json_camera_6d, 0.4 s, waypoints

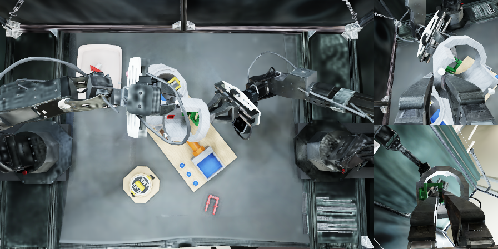R 39 -17 577, -87 43 -24, 47 58 -66, 4. L -19 -53 531, 83 0 55, -6 99 9, 10. Camera 846, 2 -10 -99
{"right": {"position": [0.039, -0.017, 0.577], "rotation": [0.150, 0.688, 0.710, 0.470, 0.583, -0.663], "gripper": 0.004}, "left": {"position": [-0.019, -0.053, 0.531], "rotation": [0.550, 0.106, -0.828, -0.060, 0.994, 0.087], "gripper": 0.010}}

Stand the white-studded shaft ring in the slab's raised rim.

{"right": {"position": [0.036, -0.017, 0.573], "rotation": [0.149, 0.688, 0.710, 0.471, 0.582, -0.663], "gripper": 0.000}, "left": {"position": [-0.019, -0.053, 0.531], "rotation": [0.551, 0.105, -0.828, -0.061, 0.994, 0.086], "gripper": 0.000}}
